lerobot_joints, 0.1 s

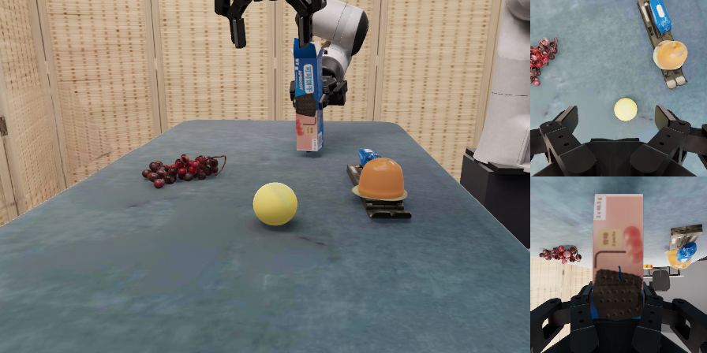R joints -21 20 -15 -137 68 98 -22, 424 -297 119, 27 89 -36, -95 30 3, 47. L joints -6 -1 -11 -127 -13 125 54, 486 63 245, -6 -17 -98, -95 32 0, 85. Camera 447 668 241, 8 -95 -29, -100 -8 -1
{"right_j1.pos": -21.0, "right_j2.pos": 20.4, "right_j3.pos": -14.6, "right_j4.pos": -137.3, "right_j5.pos": 67.8, "right_j6.pos": 98.4, "right_j7.pos": -22.5, "right_grip.pos": 55, "left_j1.pos": -6.2, "left_j2.pos": -1.4, "left_j3.pos": -11.1, "left_j4.pos": -127.2, "left_j5.pos": -12.8, "left_j6.pos": 124.8, "left_j7.pos": 53.9, "left_grip.pos": 100}

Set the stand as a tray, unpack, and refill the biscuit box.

{"right_j1.pos": -21.7, "right_j2.pos": 23.8, "right_j3.pos": -14.2, "right_j4.pos": -135.7, "right_j5.pos": 70.0, "right_j6.pos": 98.0, "right_j7.pos": -26.1, "right_grip.pos": 36, "left_j1.pos": -5.8, "left_j2.pos": -2.3, "left_j3.pos": -11.1, "left_j4.pos": -127.9, "left_j5.pos": -13.3, "left_j6.pos": 124.6, "left_j7.pos": 54.6, "left_grip.pos": 100}
